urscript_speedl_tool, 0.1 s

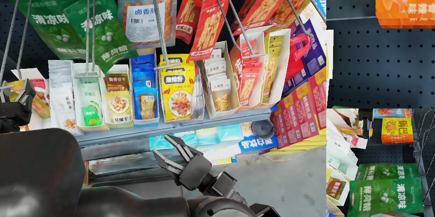R 5 523 95, -76 0 65, 65 0 76, 39. L -415 546 277, -11 13 98, 99 0 12, 54. Camera 753, 1 94 35, 100 -1 0

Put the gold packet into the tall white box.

speedl(in_tool([0.000, 0.000, 0.000, 0.00, 0.00, 0.00]), a=5) # right
rq_move(160) # right
speedl(in_tool([-0.007, -0.002, 0.001, 0.00, 0.00, 0.00]), a=5) # left
rq_move(223) # left
